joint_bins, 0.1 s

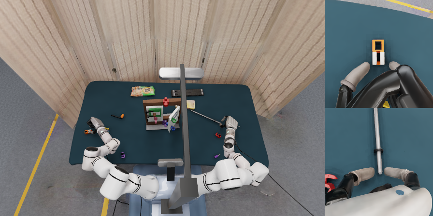R joints 8 -101 57 -78 138 -39 133, 460 -408 41, 39 34 -86, 82 -55 16, 17, tips 14 96 114, 4 117 149, -8 78 94, -25 82 77, -43 76 77. L joints -33 -96 -24 -59 -157 -64 284, 425 549 42, -10 50 -86, 98 21 1, 32, tips 20 94 119, 44 121 142, 34 75 79, 51 74 70, 61 80 51. Camera -129 49 1255, 51 -2 -86, -2 -100 0

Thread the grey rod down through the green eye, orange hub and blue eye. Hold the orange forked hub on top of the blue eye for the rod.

129 128 128 129 128 128 128 59 128 128 128 128 128 128 128 128 128 128 128 128 128 128 128 128 128 128 128 128 128 128 94 128 128 128 128 128 128 128 128 128 128 128 128 128 128 128
